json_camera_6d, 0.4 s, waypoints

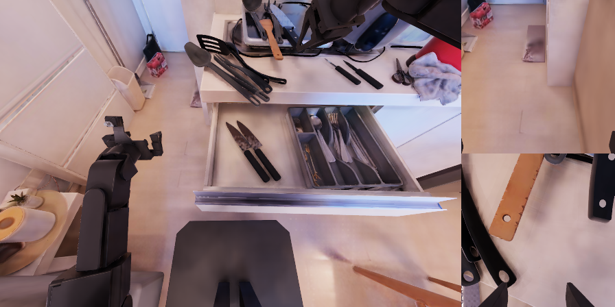R 190 -271 364, -23 5 97, 92 -32 23, 39. L -283 -61 478, -3 -62 79, 100 -1 3, 99. Base. Camera 282, 1 -50 -86
{"right": {"position": [0.190, -0.271, 0.364], "rotation": [-0.320, -0.947, -0.030, 0.920, -0.318, 0.231], "gripper": 0.039}, "left": {"position": [-0.283, -0.061, 0.478], "rotation": [0.010, -0.786, -0.618, 0.999, -0.011, 0.030], "gripper": 0.099}, "base": [0.000, 0.000, 0.000]}

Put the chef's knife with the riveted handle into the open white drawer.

{"right": {"position": [0.196, -0.395, 0.454], "rotation": [-0.214, -0.977, -0.001, 0.967, -0.212, 0.141], "gripper": 0.040}, "left": {"position": [-0.283, -0.061, 0.478], "rotation": [0.010, -0.785, -0.619, 0.999, -0.011, 0.030], "gripper": 0.099}, "base": [0.000, 0.000, -0.001]}
